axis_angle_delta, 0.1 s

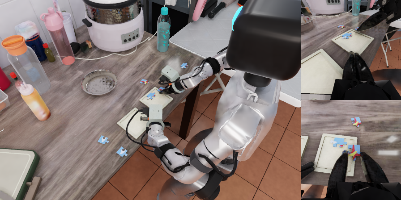R 304 -127 32, 68 -8 -73, -14 -99 -2, 28. L 286 -10 12, 41 -84 -36, -90 -44 0, 0. Camera 57 466 741, 30 -56 -78, -88 -47 0

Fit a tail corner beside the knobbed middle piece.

right position: 1.9 1.0 -0.4; rotation: -0.18 0.38 -0.91 6.5; gripper: 2.1
left position: -0.2 0.1 -0.4; rotation: 0.56 0.79 -0.24 1.7; gripper: 0.0
